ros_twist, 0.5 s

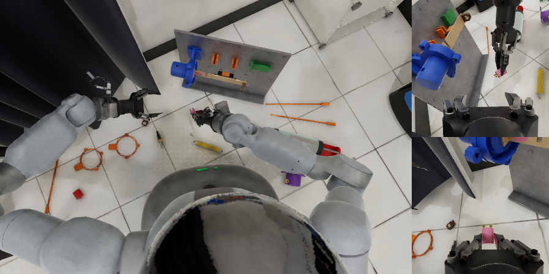R 423 50 207, 42 48 -77, 42 -85 -31, 22. L 444 174 292, 24 -75 -62, -92 3 -39, 71. Camera 123 19 1268, 18 -1 -98, -6 -100 0

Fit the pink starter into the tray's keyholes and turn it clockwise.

right_twist: {linear: {x: 0.068, y: -0.022, z: 0.158}, angular: {x: 0.41, y: 0.23, z: -1.05}}
right_gripper: {position: 0.000}
left_twist: {linear: {x: 0.000, y: 0.000, z: 0.000}, angular: {x: 0.00, y: 0.00, z: 0.00}}
left_gripper: {position: 0.071}
